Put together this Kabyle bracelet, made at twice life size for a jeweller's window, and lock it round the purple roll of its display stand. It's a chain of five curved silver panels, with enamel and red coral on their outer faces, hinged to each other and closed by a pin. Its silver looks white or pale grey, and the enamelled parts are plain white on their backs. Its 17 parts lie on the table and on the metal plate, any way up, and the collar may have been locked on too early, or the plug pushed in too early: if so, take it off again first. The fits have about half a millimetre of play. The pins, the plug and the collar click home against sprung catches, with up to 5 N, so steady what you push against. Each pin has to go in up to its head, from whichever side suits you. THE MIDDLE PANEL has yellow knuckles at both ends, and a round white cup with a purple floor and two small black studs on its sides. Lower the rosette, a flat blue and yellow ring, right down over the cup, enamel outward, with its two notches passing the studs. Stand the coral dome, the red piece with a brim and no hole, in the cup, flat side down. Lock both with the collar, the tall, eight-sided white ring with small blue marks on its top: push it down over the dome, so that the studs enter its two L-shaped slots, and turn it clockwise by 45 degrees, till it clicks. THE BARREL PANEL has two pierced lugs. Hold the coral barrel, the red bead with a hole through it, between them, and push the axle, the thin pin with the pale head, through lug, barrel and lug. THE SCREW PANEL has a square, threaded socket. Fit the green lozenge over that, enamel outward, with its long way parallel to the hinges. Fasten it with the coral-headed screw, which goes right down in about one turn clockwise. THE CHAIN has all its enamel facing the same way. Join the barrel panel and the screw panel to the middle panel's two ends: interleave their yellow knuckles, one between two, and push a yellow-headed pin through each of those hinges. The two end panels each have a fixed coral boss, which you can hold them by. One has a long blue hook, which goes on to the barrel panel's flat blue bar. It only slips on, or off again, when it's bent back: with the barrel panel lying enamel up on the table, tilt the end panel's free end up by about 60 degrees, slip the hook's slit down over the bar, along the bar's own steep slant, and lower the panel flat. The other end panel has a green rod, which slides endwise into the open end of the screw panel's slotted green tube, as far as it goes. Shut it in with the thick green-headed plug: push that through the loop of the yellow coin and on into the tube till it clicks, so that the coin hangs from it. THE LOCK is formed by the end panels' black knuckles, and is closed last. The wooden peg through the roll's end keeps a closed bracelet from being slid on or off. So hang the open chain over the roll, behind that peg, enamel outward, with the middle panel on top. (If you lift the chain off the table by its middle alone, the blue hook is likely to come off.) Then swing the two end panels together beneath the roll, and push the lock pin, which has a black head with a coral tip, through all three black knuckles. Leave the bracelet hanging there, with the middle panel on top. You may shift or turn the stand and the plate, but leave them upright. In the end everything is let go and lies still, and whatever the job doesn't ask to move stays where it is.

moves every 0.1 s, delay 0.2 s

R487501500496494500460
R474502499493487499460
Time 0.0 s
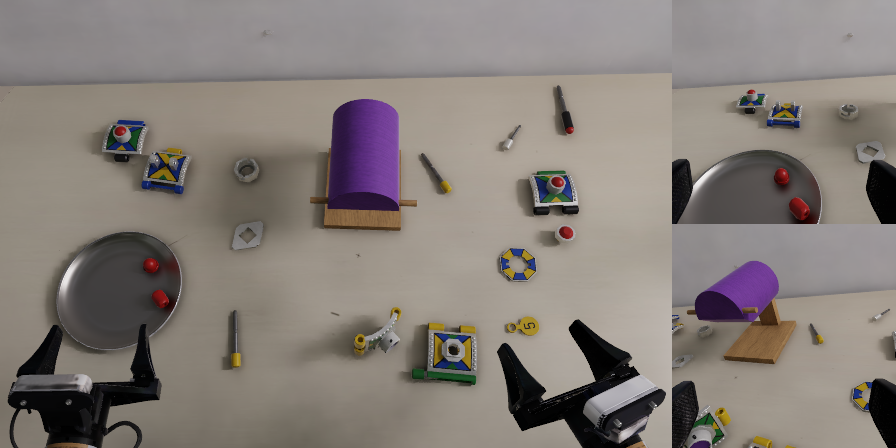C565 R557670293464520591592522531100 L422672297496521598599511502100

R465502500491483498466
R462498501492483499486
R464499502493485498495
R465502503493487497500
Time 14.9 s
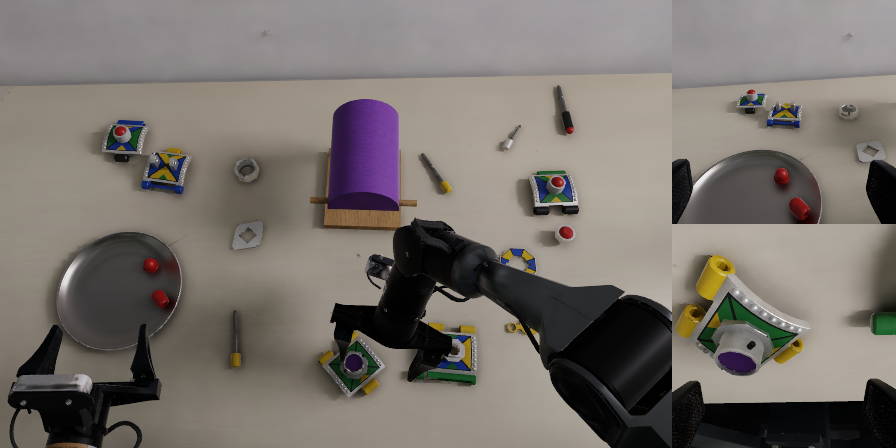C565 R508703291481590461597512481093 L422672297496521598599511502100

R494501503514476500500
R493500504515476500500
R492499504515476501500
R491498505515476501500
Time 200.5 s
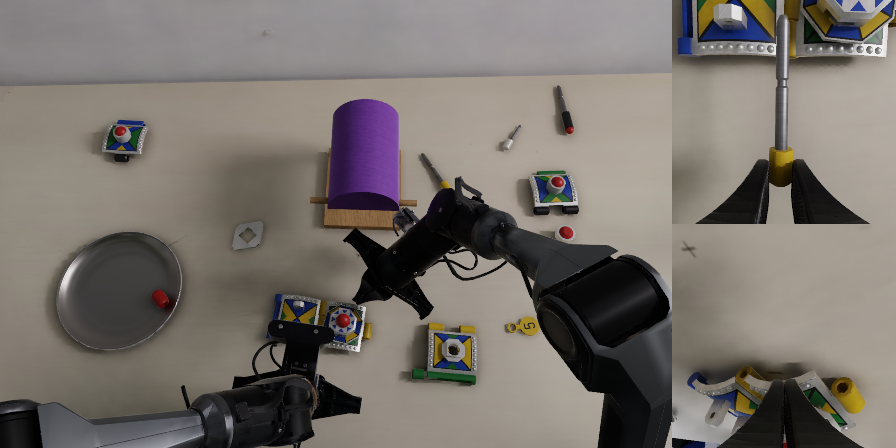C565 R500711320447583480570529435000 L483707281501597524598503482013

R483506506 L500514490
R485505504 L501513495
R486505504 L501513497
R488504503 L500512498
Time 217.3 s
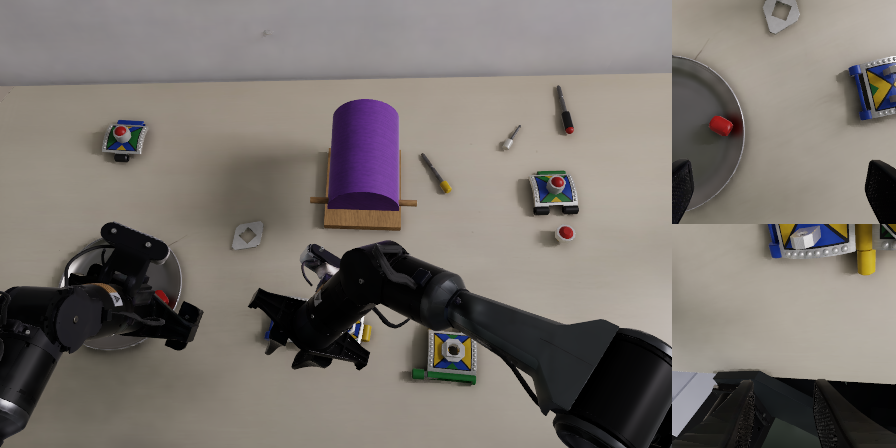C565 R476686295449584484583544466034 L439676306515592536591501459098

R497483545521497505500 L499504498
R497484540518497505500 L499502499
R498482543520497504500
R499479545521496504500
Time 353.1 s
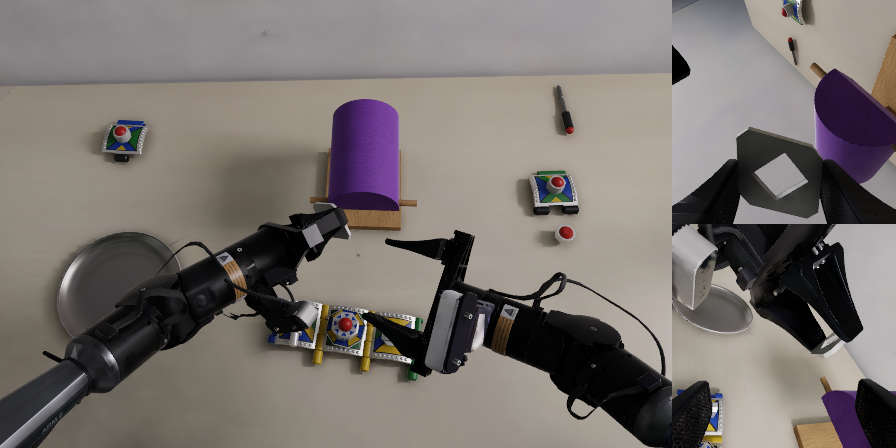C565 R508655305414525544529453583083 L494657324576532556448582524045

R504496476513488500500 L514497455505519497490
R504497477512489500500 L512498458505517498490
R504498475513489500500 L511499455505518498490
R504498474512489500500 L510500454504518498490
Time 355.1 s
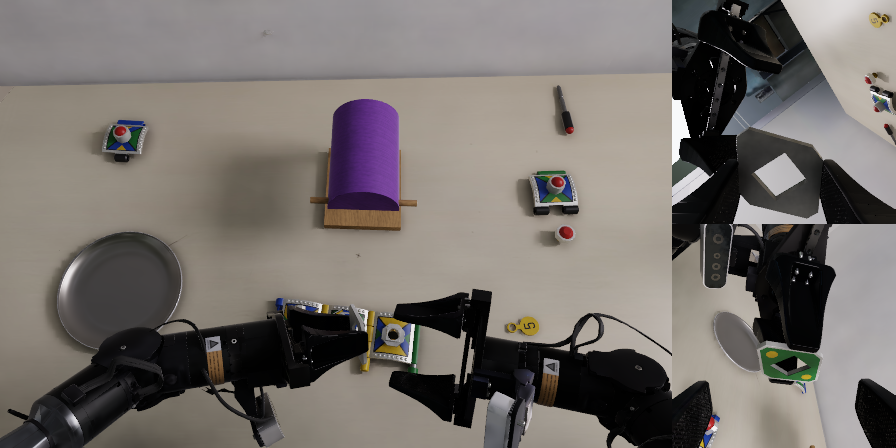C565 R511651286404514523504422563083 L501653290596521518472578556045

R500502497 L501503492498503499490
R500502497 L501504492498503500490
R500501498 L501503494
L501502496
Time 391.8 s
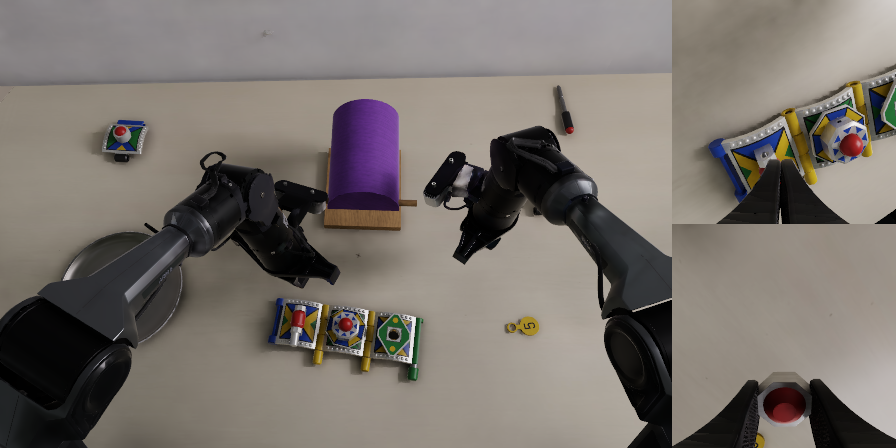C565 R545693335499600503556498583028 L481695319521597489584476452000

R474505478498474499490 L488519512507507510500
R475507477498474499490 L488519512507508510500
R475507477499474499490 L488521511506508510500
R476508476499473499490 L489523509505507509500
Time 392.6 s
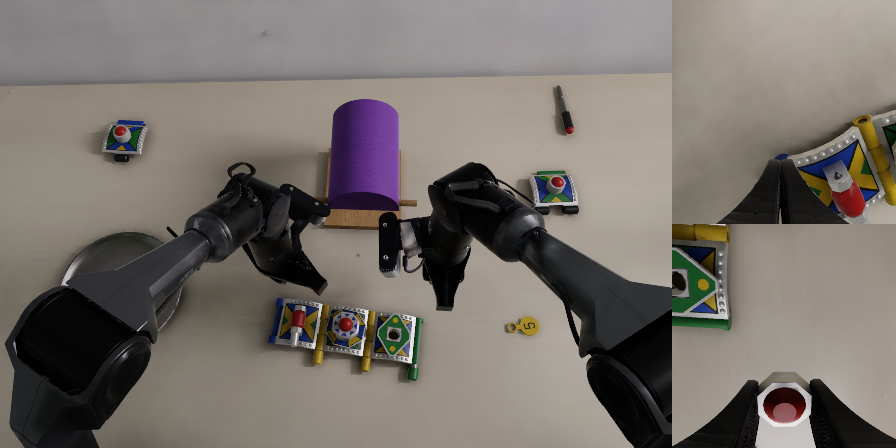C565 R529694322500600500501500600028 L474705324504600498579496439000

R479509475500474500490 L498524501501502502500
R481508475500473500490 L499524501
R482508474500474500490 L499524500
R484508475500475500490 L499520499
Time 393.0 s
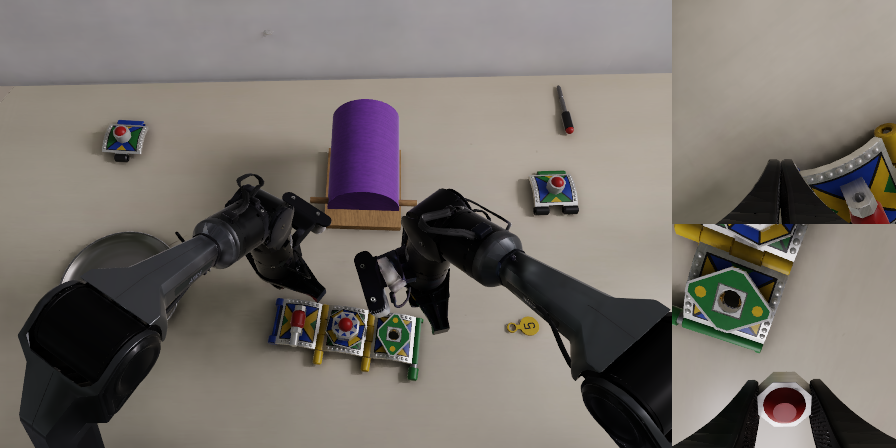C565 R522696314500600500472500596028 L474711324502600499578498438000

R487508477499478500490 L500515498
R490508481499481500490 L500511498
R494511487500487500490 L500509498
R496513491500492500490 L500508498
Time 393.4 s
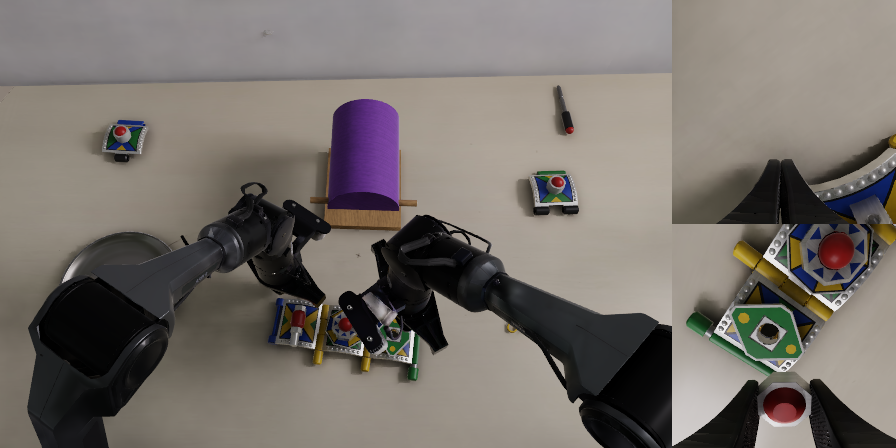C565 R517697307500600500449501586028 L474714323502600499578498438000

R498514494500496500490 L500507498
R499514495499497500490 L500507498
R499515495499497499490 L499506499
R500517495499496499490 L500506499
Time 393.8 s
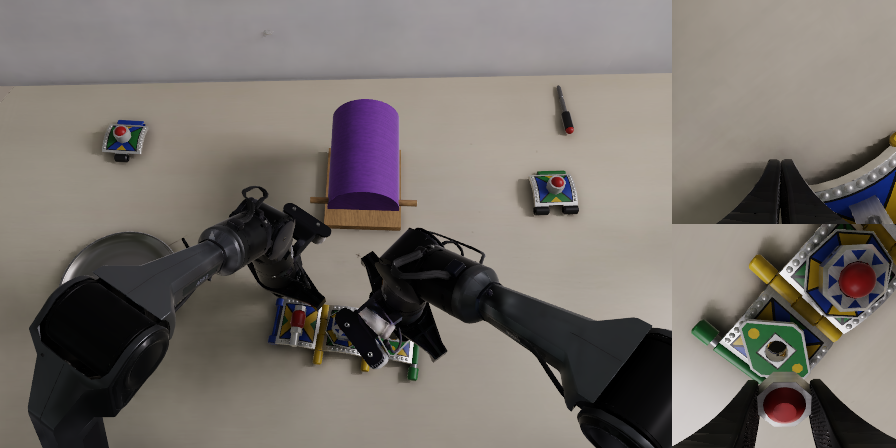C565 R516699306499600501444499583028 L473715323501600499578498437000

R500517494499496499490 L500506500
R501514495499497499490 L500505500
R501511496 L500504501
R501509497 L500504501
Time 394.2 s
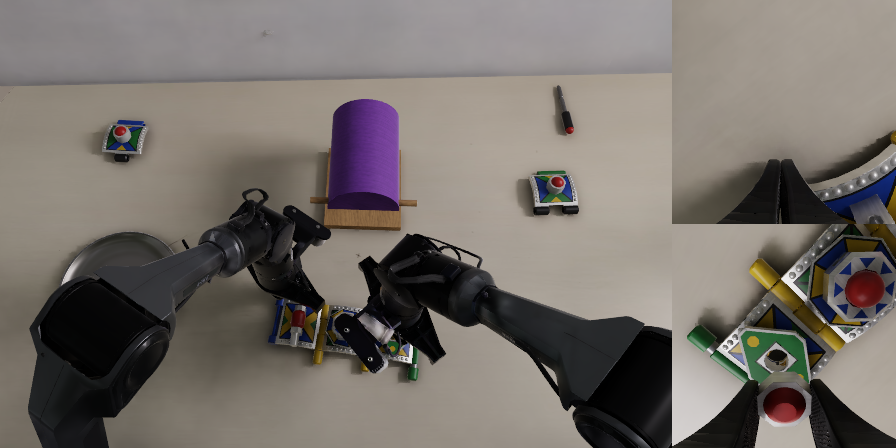C565 R515702305499600501442499582028 L473716322501600499578498437000

R501509496 L500504501
R502509496 L500504501
R502508497 L500504500
R502507497 L500503500
R501504498 L500503500
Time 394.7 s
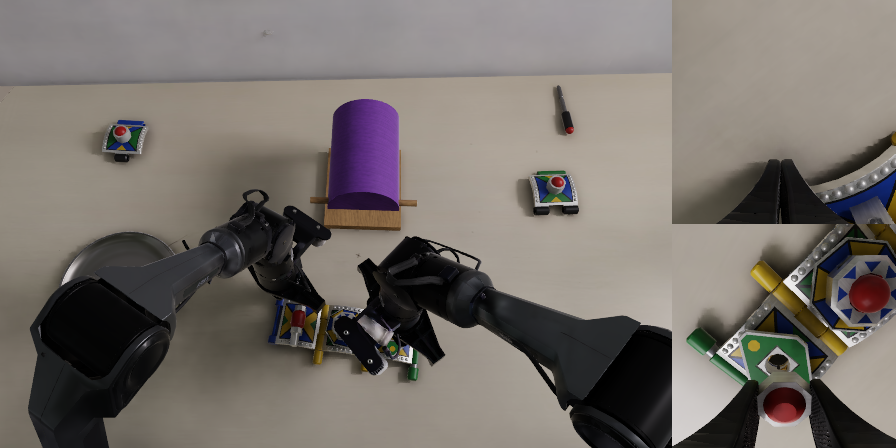C565 R515703305500600500442500581028 L473716322501600500578499437000

R500502499
hold
hold
hold
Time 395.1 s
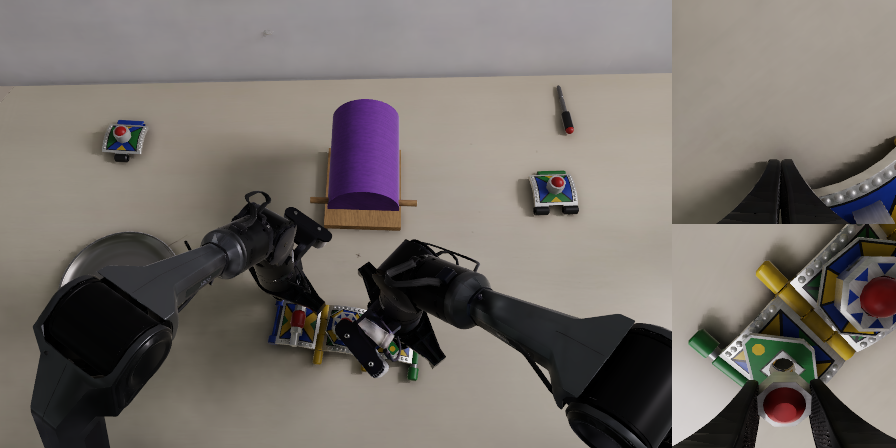C565 R515704304500600500441500581028 L473717322501600499577499437000

hold
R499503500
R499506499
R499506499
R500504499
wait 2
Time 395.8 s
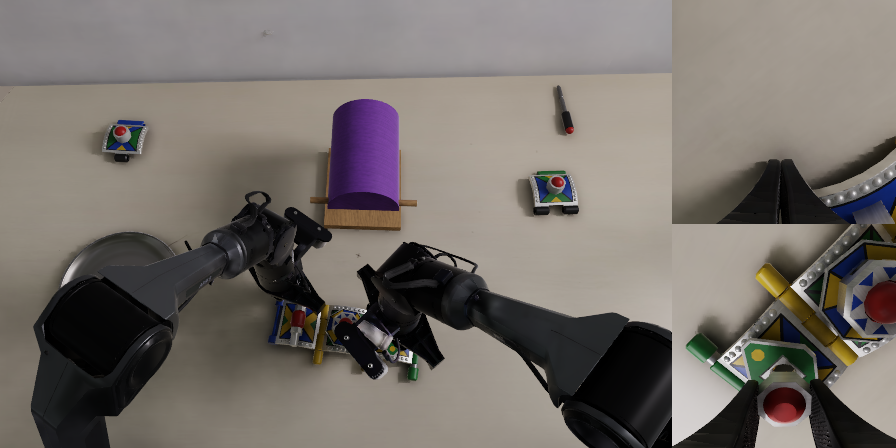C565 R515705304500600500441500581028 L473717322501600499577499437000

hold
R500503500
R500506500
R500506500
R500507500
R500507500
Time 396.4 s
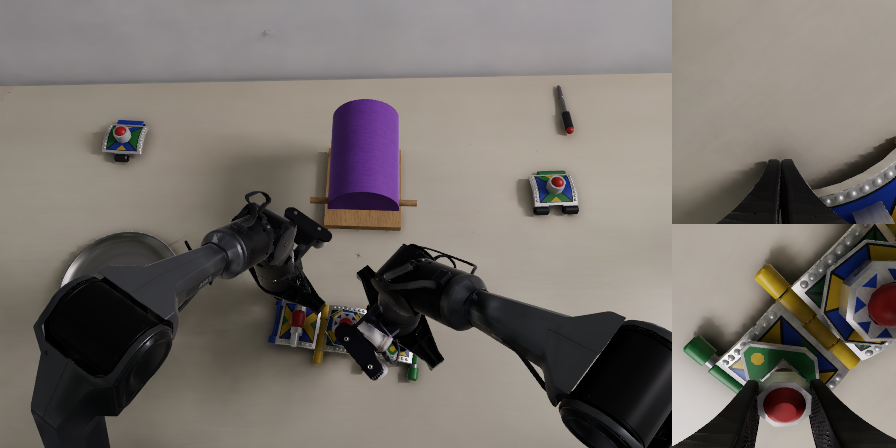C565 R515707304500600500441500581028 L473717322501600499577499437000

R500506500
R500507500
R500500500
hold
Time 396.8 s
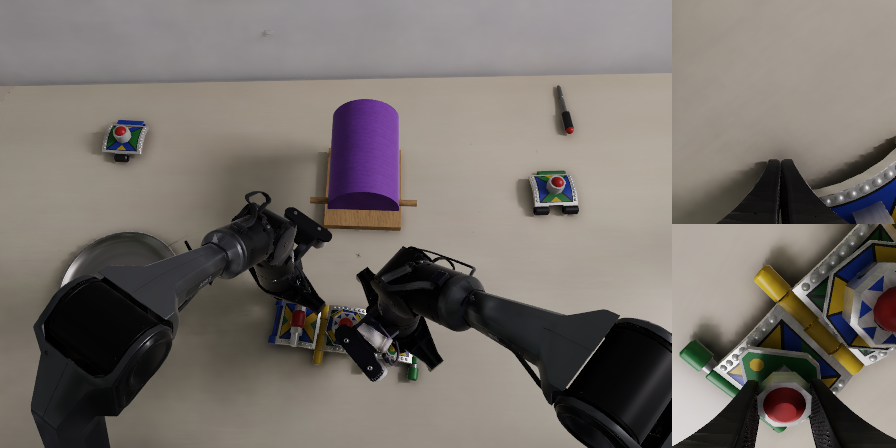C565 R515708304500600500441500581028 L473717322501600499577499437000

hold
R500499500
R501498500
R501498499
R500498500500500500507
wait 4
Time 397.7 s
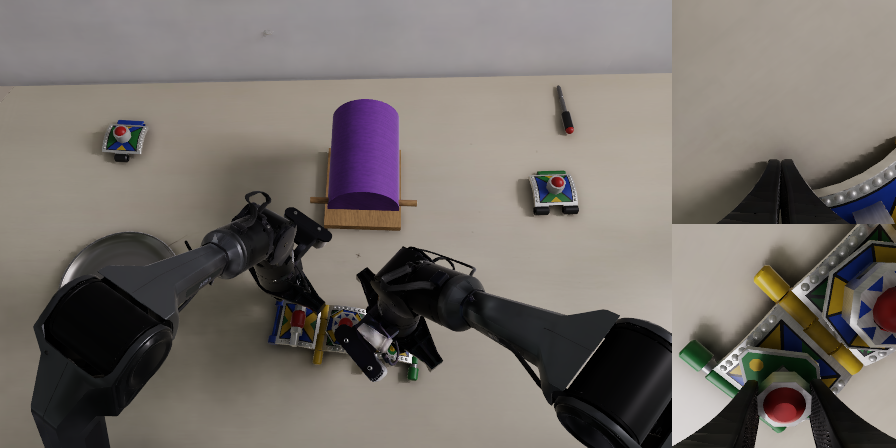C565 R515708304500600500441500581028 L473717322501600499577499437000

R500500500500521500500
R500500500500543501500
R500501500500560501500
R500502500500566501500
R500504500500567501500
R500504499499568501500
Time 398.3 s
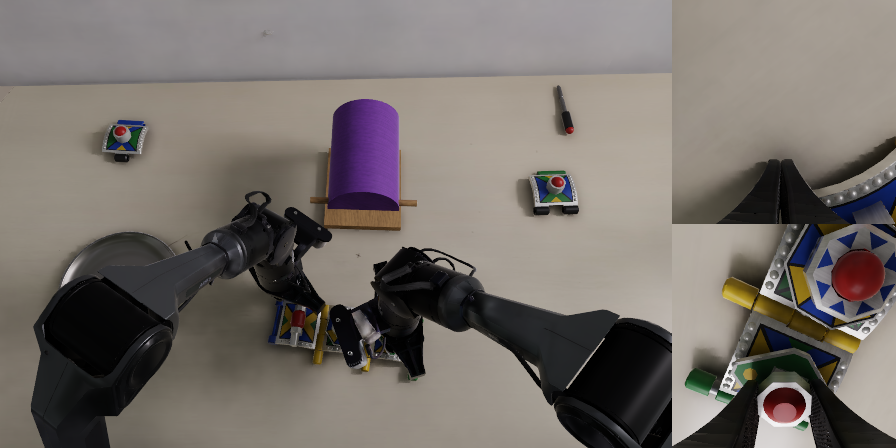C565 R515708304500600500491500600028 L473717322501600499577499437000

R500504499499568501500
R500504499499568500500
R501504499499568500500
R500504499499568500500
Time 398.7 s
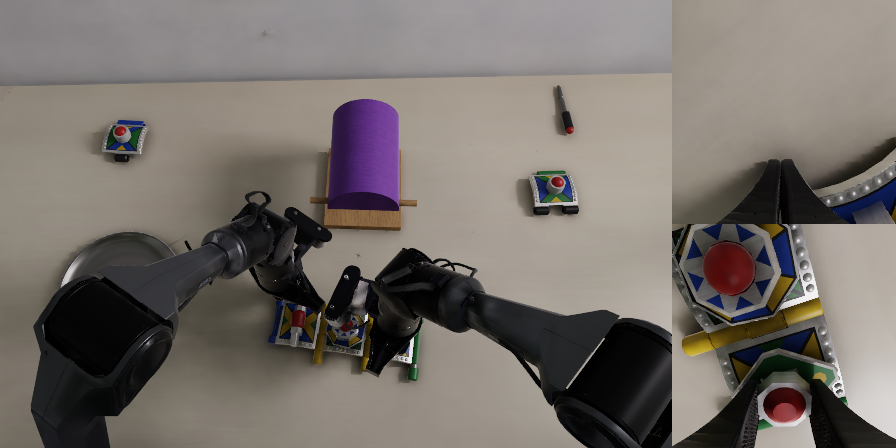C565 R515708304501600501561499579028 L473717322501600499577499437000

R500505499499568501500
R500506499499568501500
R500508499499568501500
R500507499499568500500
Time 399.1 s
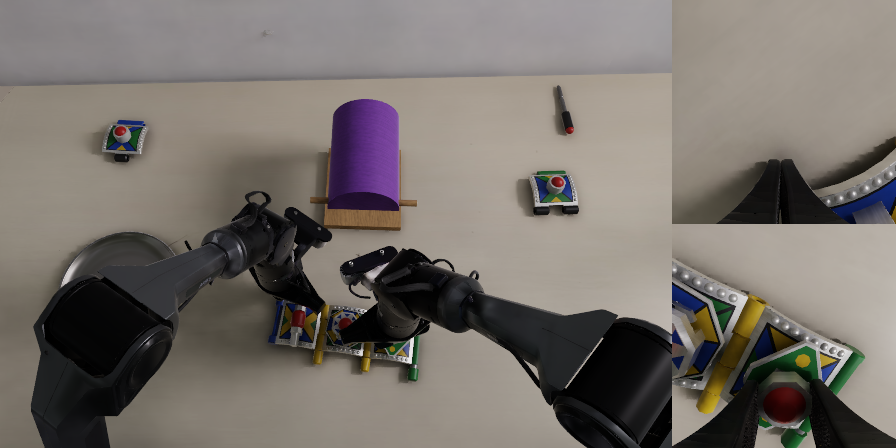C565 R515709304501600500599499515028 L473717322501600499577499437000

R500507499499568500500
R500506499499568500500
R500506499499567500500
R500506499499567500500
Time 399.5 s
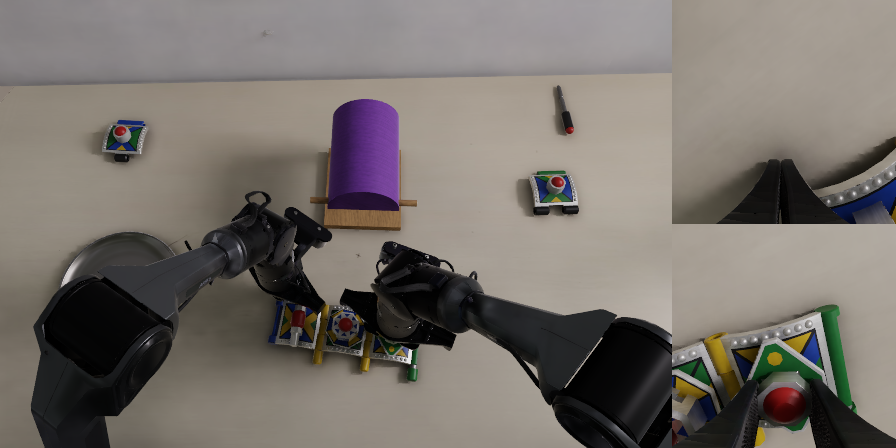C565 R515709304501600500582499443028 L473717322501600499577499437000

R500506499499546500500
R500505499499524500500
R500506499500508500500
R500506499
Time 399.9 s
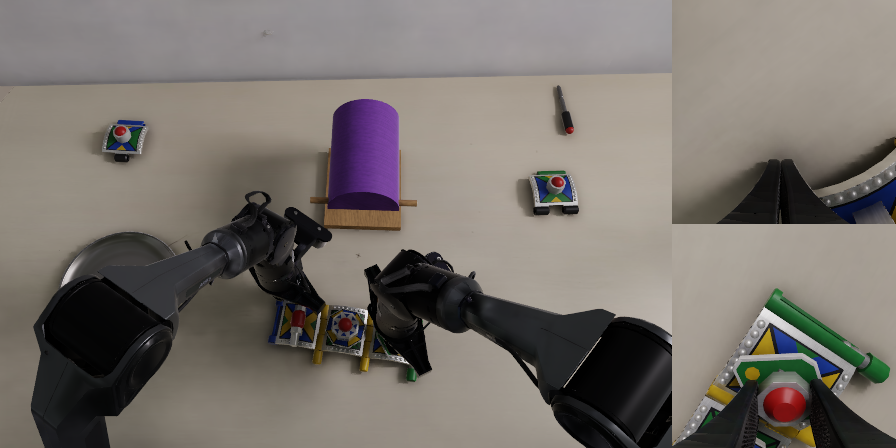C565 R516709304501600499538499408028 L473717322501600499577499437000

R500500500500500500500
hold
hold
hold
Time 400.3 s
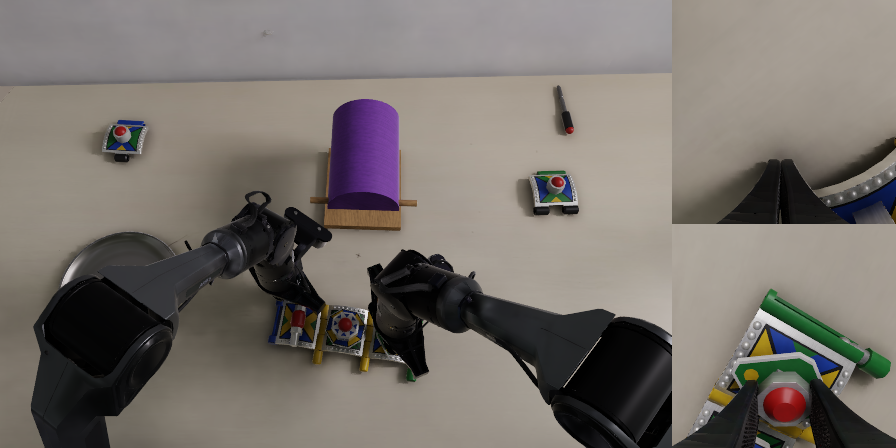C565 R516709304501600499537499407028 L473717322501600499577499437000

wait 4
R500500500500501500518
R501500499500501500518
R501500499500478499510
R501500499500455499500
R501500500500438499500
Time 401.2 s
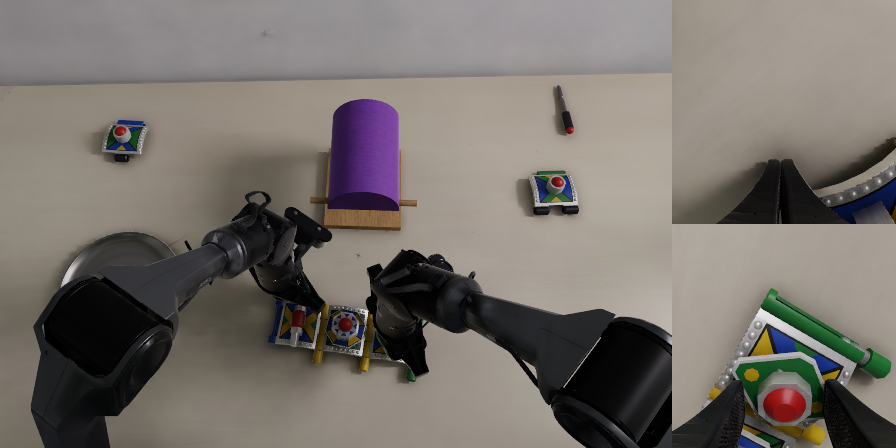C565 R515709304501600499541499409045 L473717322501600499577499437000

R501500500500432499500
R501500500500431499500
R501500500500430499500
R501500500500430499500
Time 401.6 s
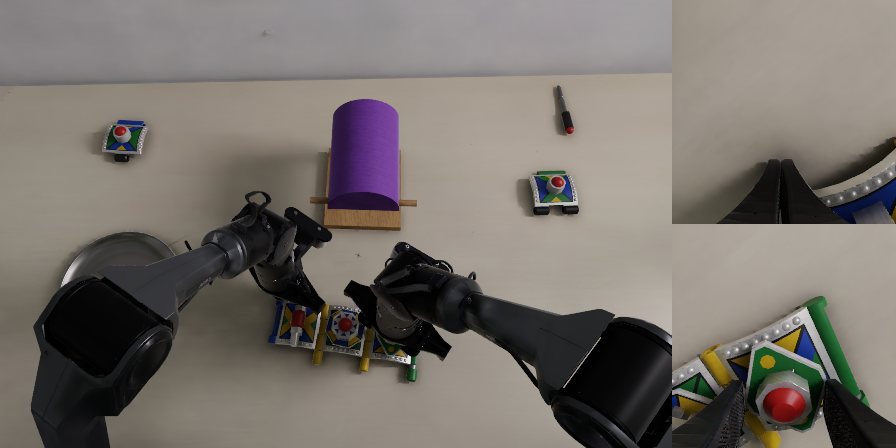C565 R515709304501600500591499459045 L473717322501600499577499437000

R501500500500430499500
R502500499500430499500
R502500499500430499500
R502500499500430499500
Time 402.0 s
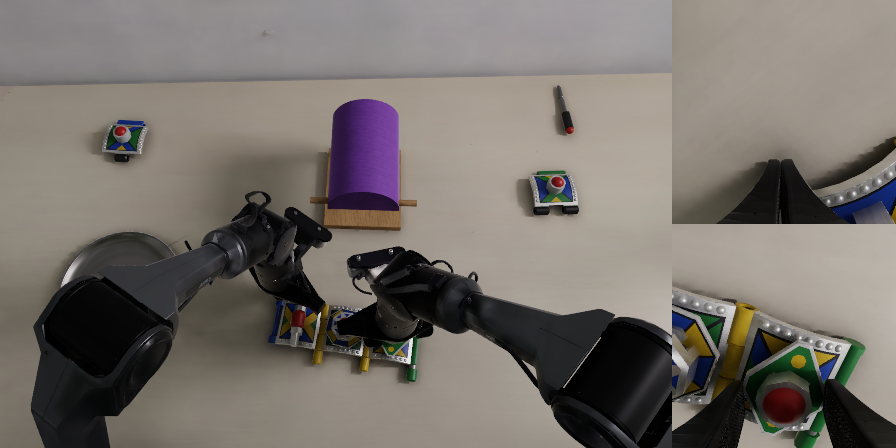C565 R515709304501600501593499536045 L473717322501600499577499437000

R502500500500430499500
R502500500500431499500
R502499500500431499500
R502500500500431499500
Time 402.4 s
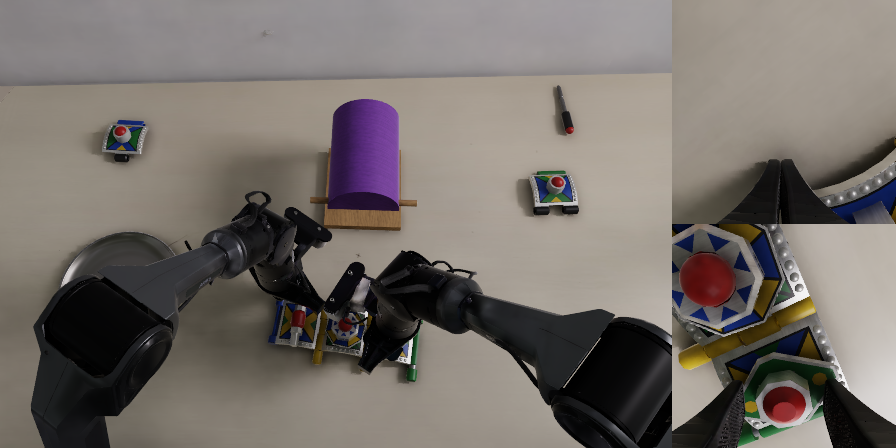C565 R515710304500600501539499592045 L473717322501600499577499437000

R502500500500430499500
R501499501501430499500
R501499501501430499500
R501500501501430499500
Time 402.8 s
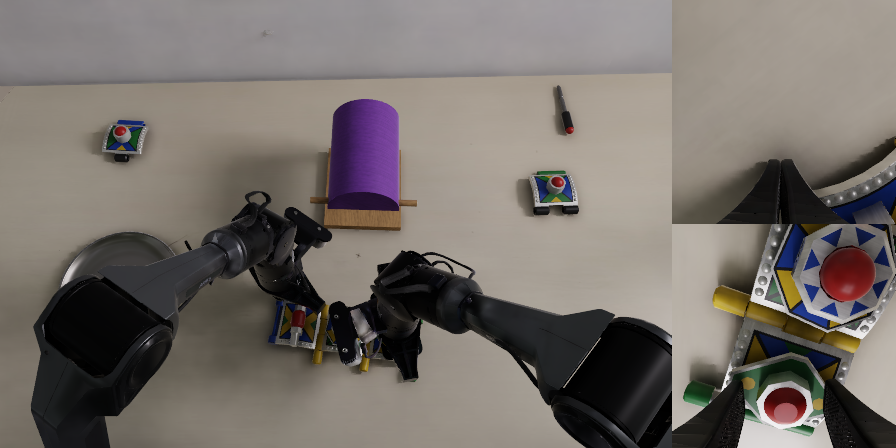C565 R515710304499600500463499593045 L473717322501600499577499437000

R501500501500430499500
R501500501500453499500
R501499501500475500500
R501499502500493500500
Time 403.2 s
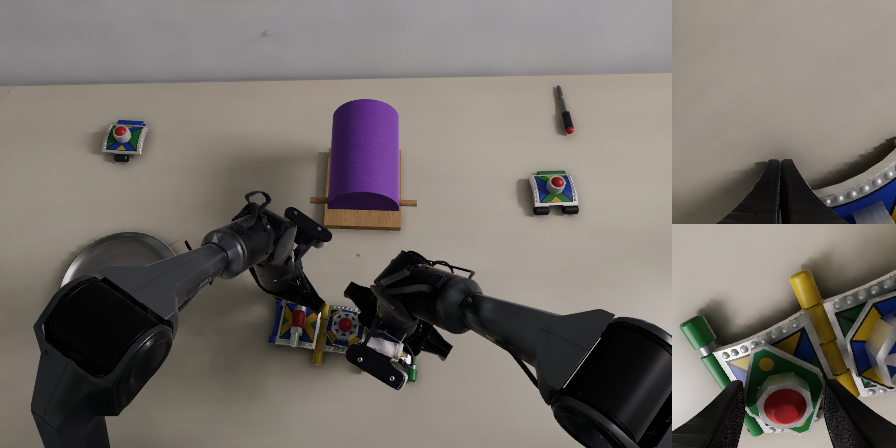C565 R515710303499600500410499543045 L473717322501600499577499437000

R501499502
R501499502
hold
hold
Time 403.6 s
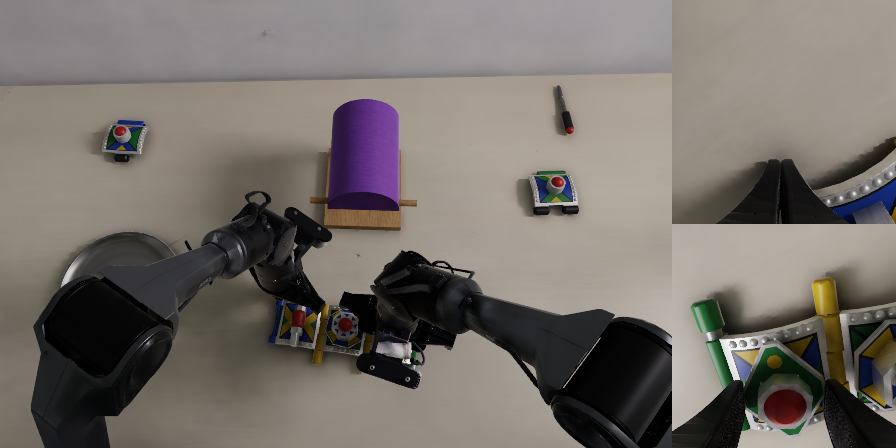C565 R515710303499600500407499537045 L473717322501600499577499437000

hold
hold
hold
hold
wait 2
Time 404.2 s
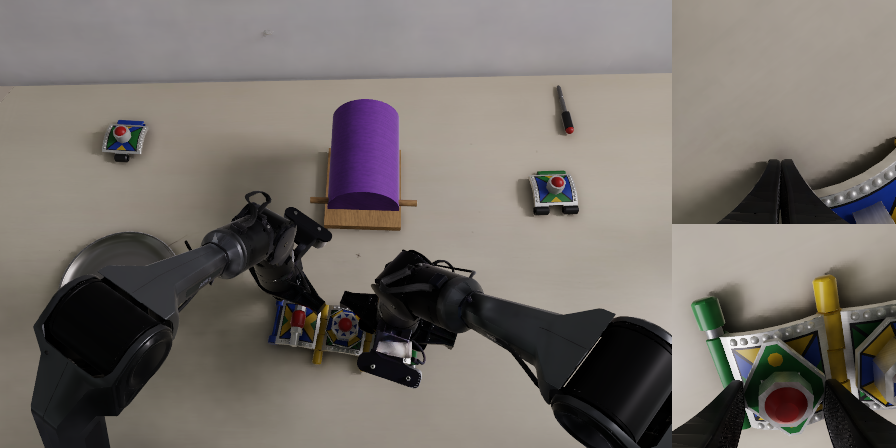C565 R515709304499600500407499538045 L473717322501600499577499437000

R500499500
R501498501
R501498501
hold
R500499500500500501495
R499499500501500501495
R500499500501500500494
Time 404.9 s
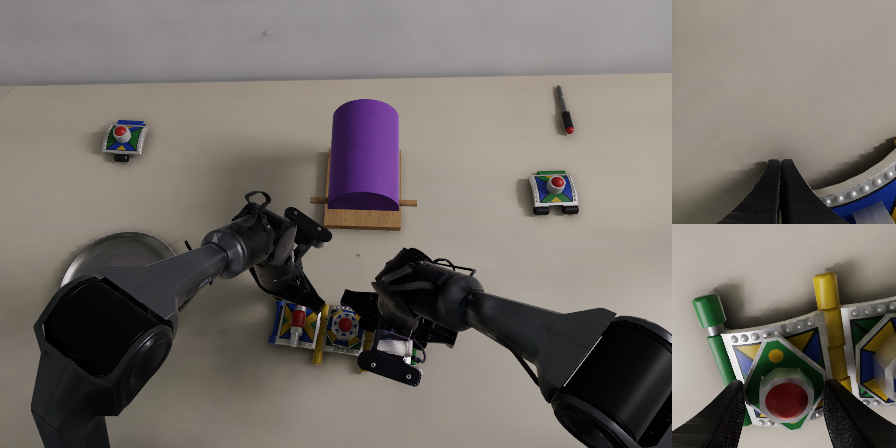C565 R515709304499600499407500538043 L473717322501600499577499437000

R499499500501500500494
R499499500500500501494
R499499499500500501494
R499499500500500500494
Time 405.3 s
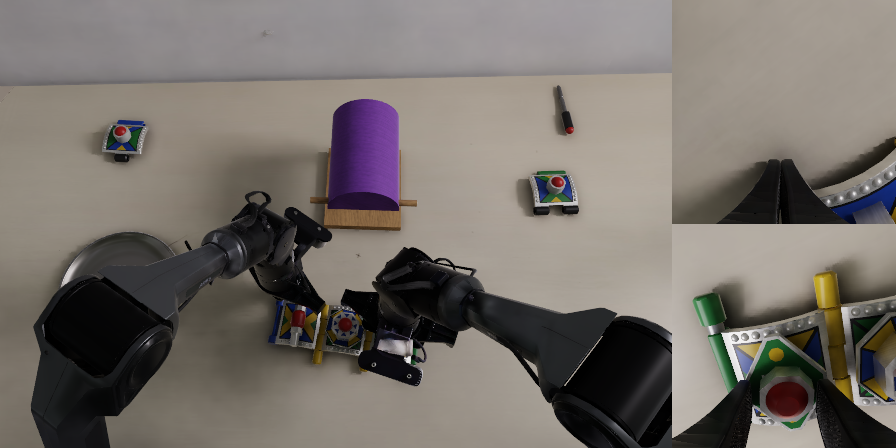C565 R515709304499600500407499537035 L473717322501600499577499437000

R500500500500500500494
R500501500500500500494
R500501499500500500494
R500500500500500500495
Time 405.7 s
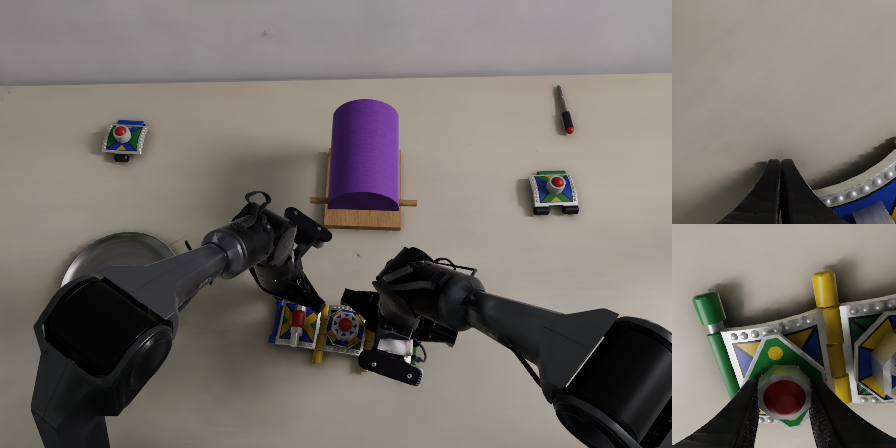C565 R515709304499600500407499537029 L473717322501600499577499437000

R500500500500500500495
R500501499500500500507
hold
hold
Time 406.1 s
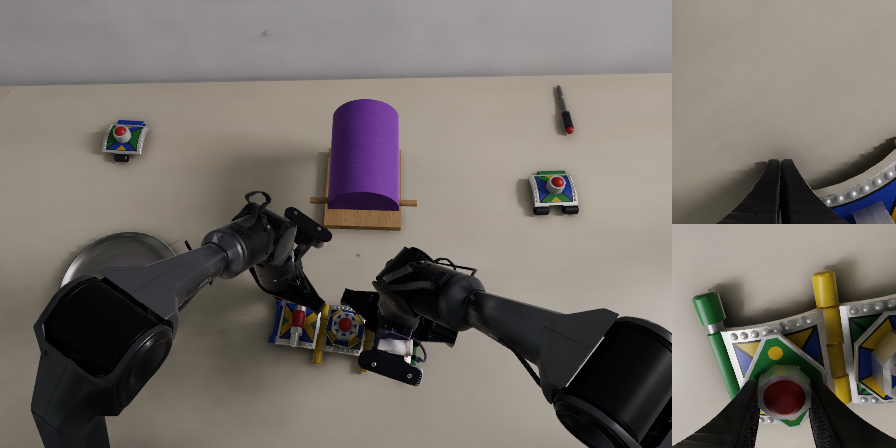C565 R515709304499600500407499537028 L473717322501600499577499437000

hold
hold
R500502500
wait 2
R501502499
R501507499499522500500
R501507499499545500500
R501506499499563500500
R501506499499569500500
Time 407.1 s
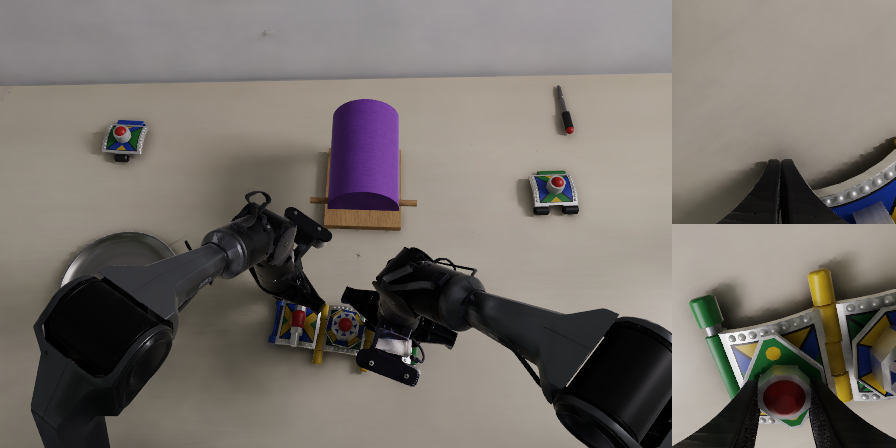C565 R515709304499600500416499554028 L473717322501600499577499437000

R500505500499571501500
R500504500499571501500
R500504500499572501500
R500500500500500500500
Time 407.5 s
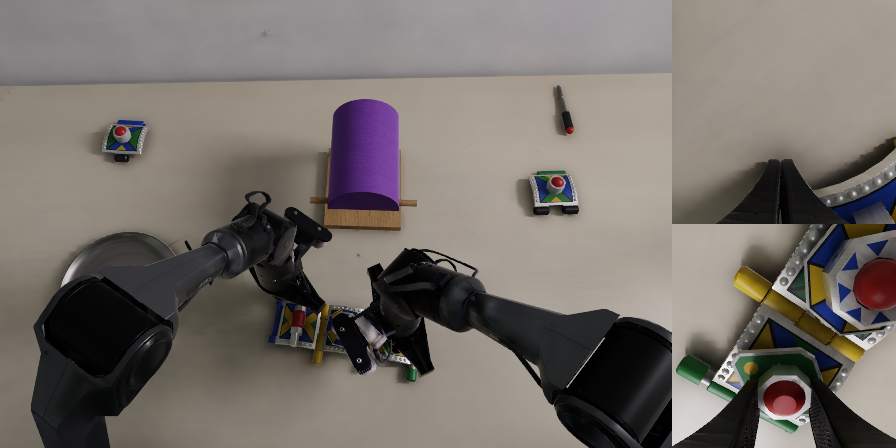C565 R515709304500600501475499597029 L473717323501600500577499437000

R500500500500500500500 L497502494
R500500501500492500507 L496502492497499502500
R501500501500497500500 L497502493
L498502496
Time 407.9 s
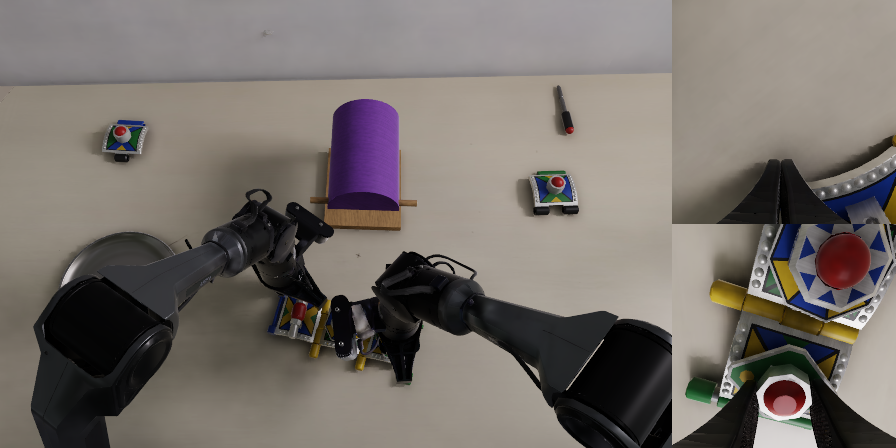C565 R515709303500600501493499600030 L474716324501600502577500436000

R501501501500499500517 L499498503
R501501501500499500517 L500494510501501500500
R500490501500499500509 L489489505
R500482502 L480486501
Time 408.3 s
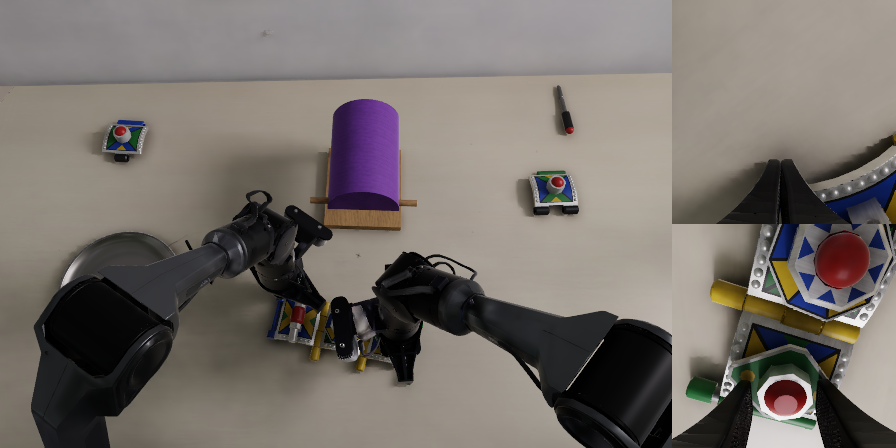C565 R515709303500600500492500600045 L473716323500600500578500437000

R500476502 L476485498
R499480502 L482487499
R499482502 L486489501503500499500
R499484502 L487489502503500499500
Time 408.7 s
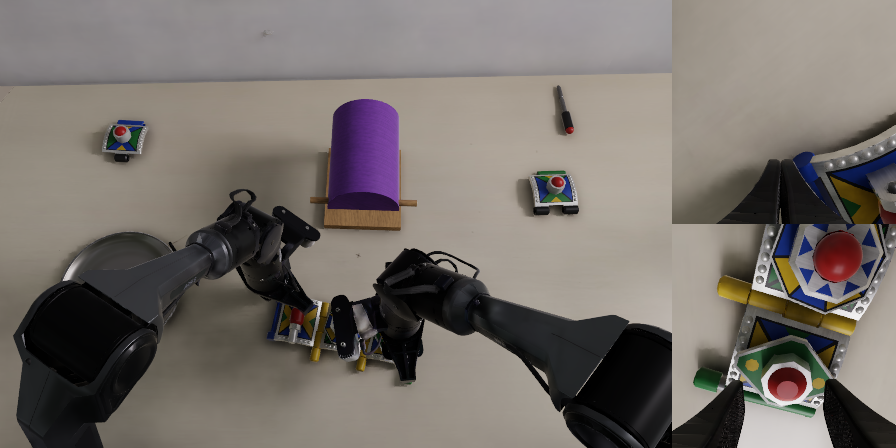C565 R515705303500600500491500600046 L467714321500600499578499437000

R498483503 L487489501503501499500
R498484503 L489489502503501499500
R498486503 L490490503503501499500
R499487502 L491491504503501499500
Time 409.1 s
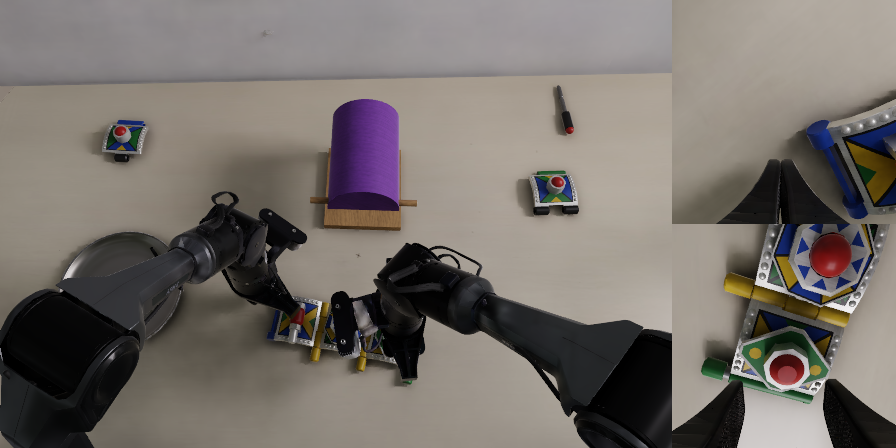C565 R515702303500600500491500600046 L463712319500600498578499437000

R498487502 L491491503503501499500
R498487503 L492491503503500499500
R498488503 L493491503503500499500
R498490502 L495493505503500499500
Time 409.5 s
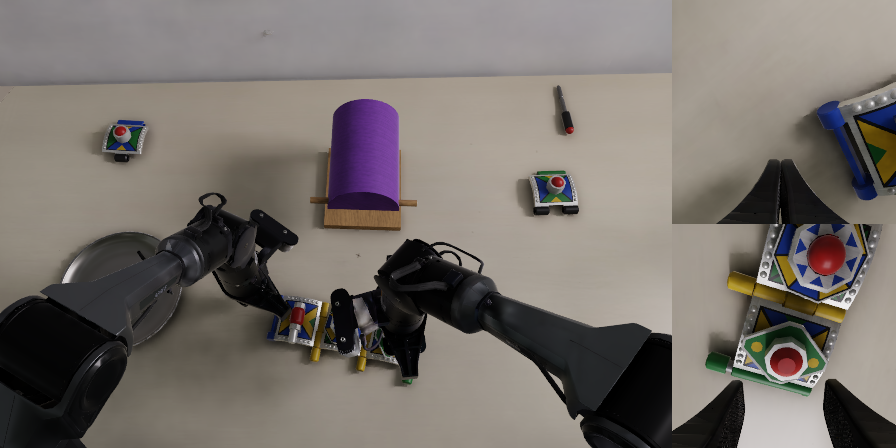C565 R515699303500600500491500600046 L461711318500600499577499437000

R499493502 L497494506503501499500
R498494502 L499494506503501499500
R498494502 L500494506503501499500
R498494502 L500494506503500499500
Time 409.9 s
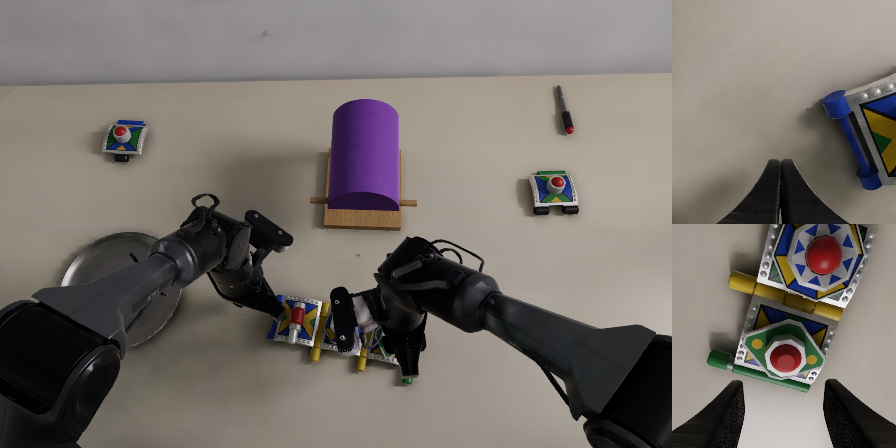C565 R515698303500600500491500600046 L460710318500600499577499437000

R499495502 L500495506503500499500
R499497502 L500496505
L500497504
L500498503
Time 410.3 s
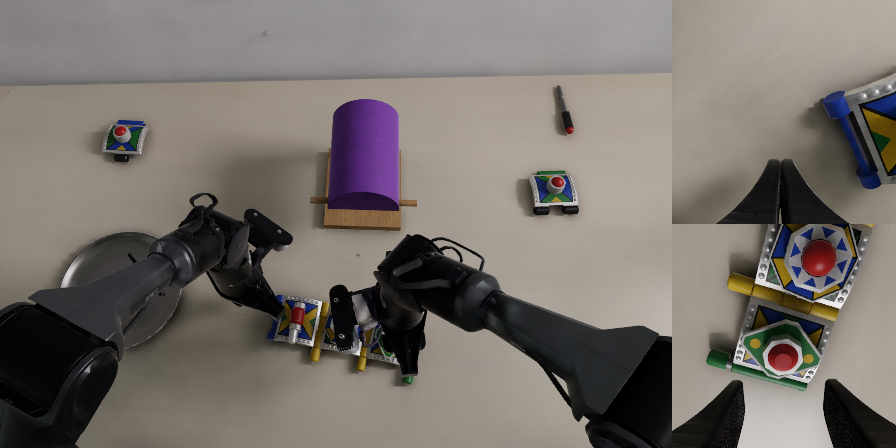C565 R515697304500600501491499600046 L460709318500600500578499437000

L500499502
hold
hold
R500502497500507500486 L505496499500493498540
R501503495500515500486 L509493498499485496540
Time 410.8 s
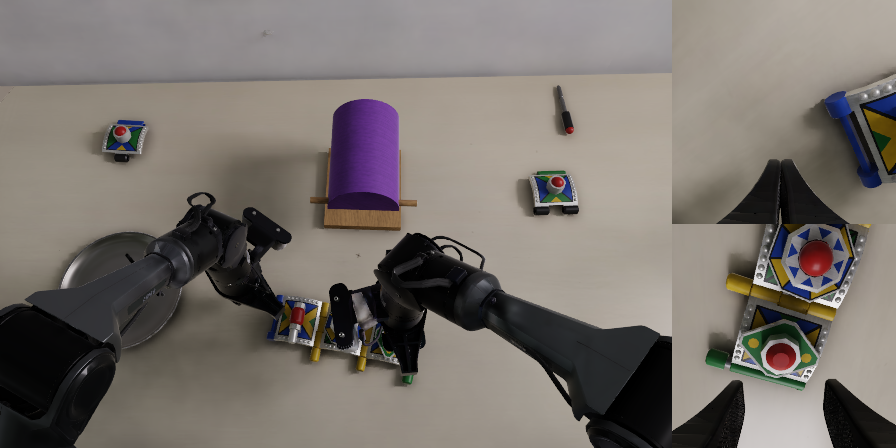C565 R515697304500600501492499600046 L459709318501600500578500437000

R501504494500521500493 L512490496498478495540
R502506492499523500500 L514488495497475494540
R502507491499523500500 L516486495496474493540
R501507490500522501500 L518486495496474493536
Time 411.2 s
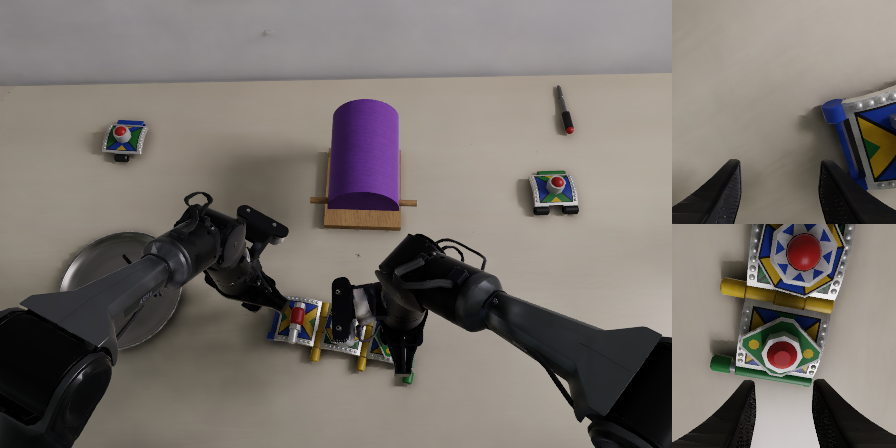C565 R516697303500600500510499600032 L461707318504600500587497451059

R500506490500522501500 L519486494495475493519
R500506490500523501500 L519485494495475493507
R500507490500523501500 L520484493494475493500
R500507490500523501500 L520484493493475493500
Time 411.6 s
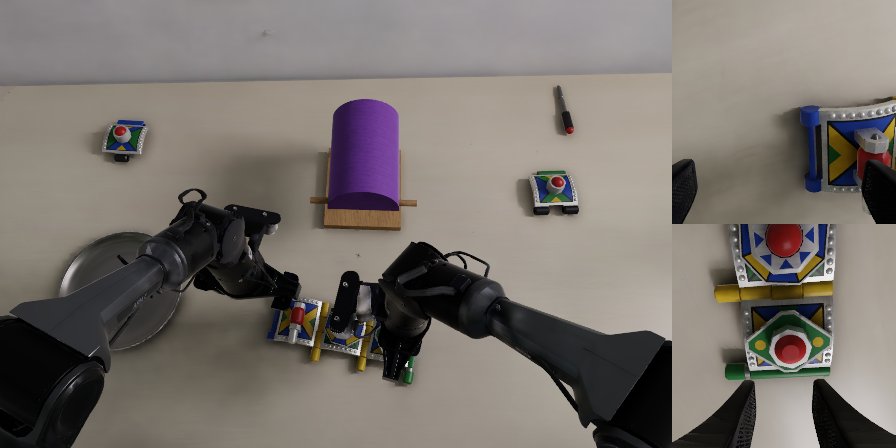C565 R517698301501600500534500594032 L465703317510599498597490477095

R500507491500523501500 L520485493493475493500
R500506491500523501500 L520486492492476493500
R500506491500523501500 L521487492492476493500
R500507490500522500500 L521489492491476493500
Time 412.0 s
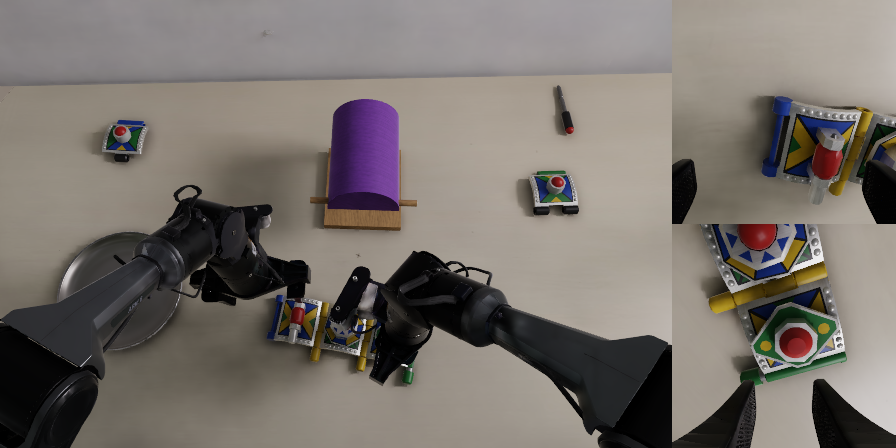C565 R517700299500600500556500583032 L470699315517598496598483505095

R500507490500522500500 L521491493491476493500
R501507490500522501500 L521493493491476494500
R501506491500523501500 L521495494491476494500
R501506491500523501500 L521496494491477493500
